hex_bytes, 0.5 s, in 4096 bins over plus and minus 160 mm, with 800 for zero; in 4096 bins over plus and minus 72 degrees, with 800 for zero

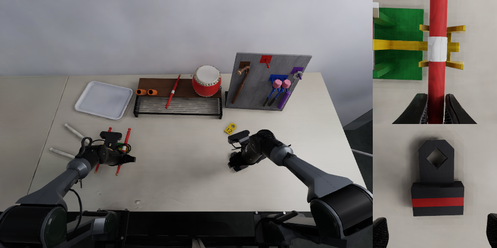R 215 777 222, 0 100 -1, 91 1 41, 82. L -290 785 243, 3 97 24, 99 0 -12, 12. Camera 850, -2 89 45, 100 2 0

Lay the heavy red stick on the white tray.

800800800800800800237B707764867F285969AFFF
